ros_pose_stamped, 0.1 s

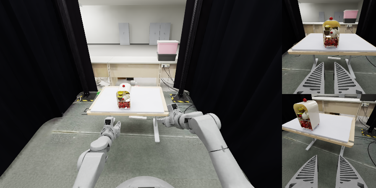R 492 -123 129, 74 25 -63, 32 -95 0, 64. L 486 204 99, 91 0 -41, 0 -100 0, 29. Base. Camera -119 27 684, 87 0 -50, 0 -100 0
right_pose: {position: {x: 0.4916, y: -0.1233, z: 0.1286}, orientation: {x: -0.890, y: -0.147, z: -0.426, w: 0.072}}
right_gripper: {position: 0.0638}
left_pose: {position: {x: 0.4856, y: 0.2043, z: 0.0988}, orientation: {x: 0.839, y: 0.001, z: 0.544, w: 0.001}}
left_gripper: {position: 0.0290}
base: {forward: 0.0000, left: 0.0000, turn_left: 0.000}

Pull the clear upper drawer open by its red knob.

right_pose: {position: {x: 0.4839, y: -0.0855, z: 0.1594}, orientation: {x: -0.877, y: -0.195, z: -0.427, w: 0.100}}
right_gripper: {position: 0.0653}
left_pose: {position: {x: 0.4734, y: 0.1946, z: 0.1148}, orientation: {x: 0.814, y: 0.001, z: 0.581, w: 0.002}}
left_gripper: {position: 0.0299}
